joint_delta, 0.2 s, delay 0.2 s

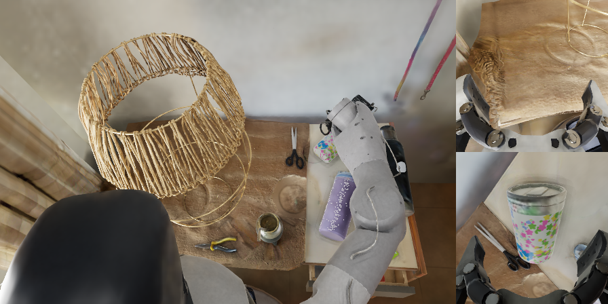R joints 0 -54 -25 -44 49 41 37, 639 -399 93, 38 -7 -92, -67 -71 -23, 125. L joints 155 -84 -120 -130 66 -35 2, 247 343 140, 93 -25 -28, -25 -97 4, 126. Camera 2 -198 1086, 49 16 -86, 8 -99 -14

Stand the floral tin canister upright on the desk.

R448465509561511472484501
